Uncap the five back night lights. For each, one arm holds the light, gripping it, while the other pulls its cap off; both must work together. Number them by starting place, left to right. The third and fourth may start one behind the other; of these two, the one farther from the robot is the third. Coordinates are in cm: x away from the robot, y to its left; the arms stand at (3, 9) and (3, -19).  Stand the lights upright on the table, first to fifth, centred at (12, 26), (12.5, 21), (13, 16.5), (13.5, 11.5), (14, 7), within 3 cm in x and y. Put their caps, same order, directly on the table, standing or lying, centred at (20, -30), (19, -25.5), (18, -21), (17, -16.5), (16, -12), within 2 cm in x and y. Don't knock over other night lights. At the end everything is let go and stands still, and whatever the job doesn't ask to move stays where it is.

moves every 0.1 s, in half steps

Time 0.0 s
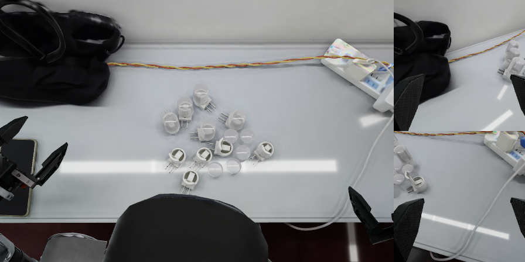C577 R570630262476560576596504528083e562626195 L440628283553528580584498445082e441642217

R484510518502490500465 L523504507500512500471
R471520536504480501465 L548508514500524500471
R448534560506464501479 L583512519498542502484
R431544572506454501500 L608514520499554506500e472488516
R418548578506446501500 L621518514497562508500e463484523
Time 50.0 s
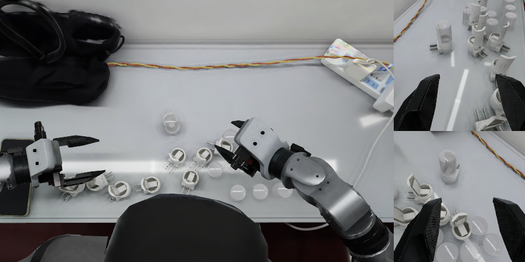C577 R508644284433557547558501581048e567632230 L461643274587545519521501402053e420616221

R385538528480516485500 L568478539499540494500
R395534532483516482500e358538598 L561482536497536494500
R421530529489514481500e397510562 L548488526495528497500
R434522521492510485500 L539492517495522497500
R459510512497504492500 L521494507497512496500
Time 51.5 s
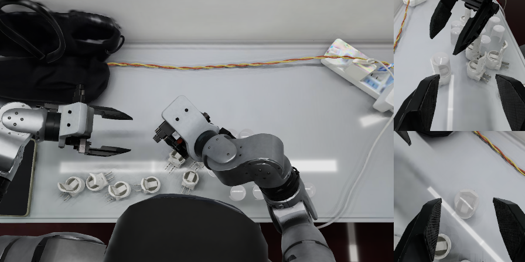C577 R486649292445567549568501574048e540640250 L473640281590543497496501400053e419619239

hold
hold
hold
R497520506
R492538513
R488554516
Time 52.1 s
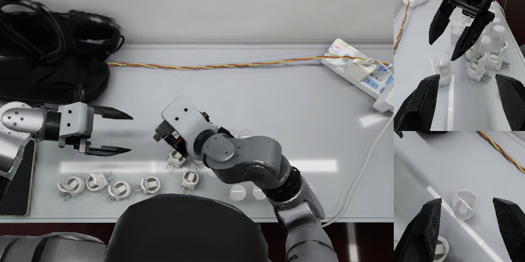C577 R486653293445568549567501574048e543640249 L473640281590543497496501400053e419619239

R482558515
R487548512
R491538509
R499522506500500500469
R503512504500502500469 Le498490502
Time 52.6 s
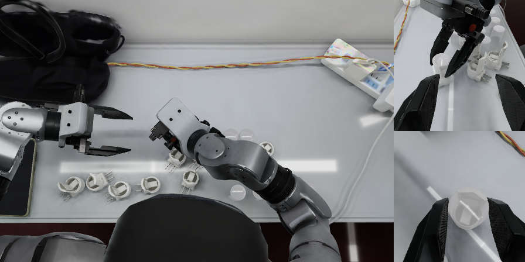C577 R483661295444567549567501574033e545640248 L473640281590543496496501400053e419619239

R504504501500502500483 Le498490502
R504504501500502500487
R504504499498500500487
R504504499498502500487
R504480501
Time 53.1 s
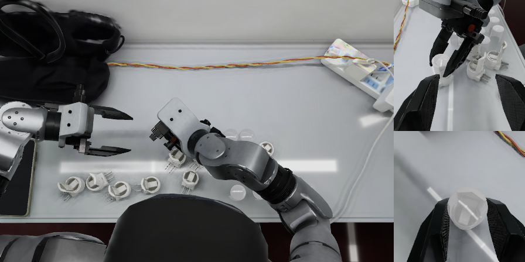C577 R483661295444567549567501574031e545640248 L473640281590543496495501400053e419618240

R504458501
R501416494500492500490
R502384488500486502490
R510398468500464500490 L509500495498504500500
R517426449498444500490 L519500491498510500500
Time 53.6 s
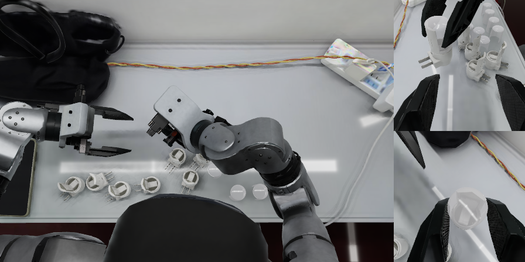C577 R485643293440568542558501581031e542634256 L474640281590543495494501400053e419618240

R524460440498434498490 L539498487500518500500
R511468432496428503490 L550500481500524500500
R512476440500430502490 L553506477498526502500
R508476440501430504490e574426494 L549508477498524502500
R503480449501440504490 L540508480498520502500
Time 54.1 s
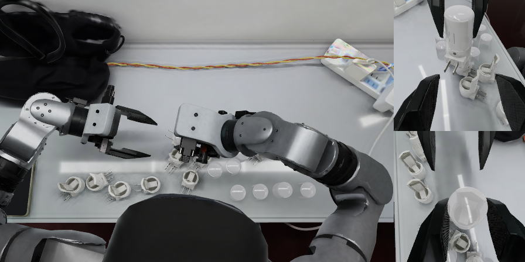C577 R490638279428569506512503599031e560620258 L484639278589542481479501402053e421620246

R503482461503452504490 L532506482498518502500
R499488480503474504490 L518504487498510502500
R501490496503490504490 L509504493498506502500
R498492502 L501502496
R501492506 L502502498
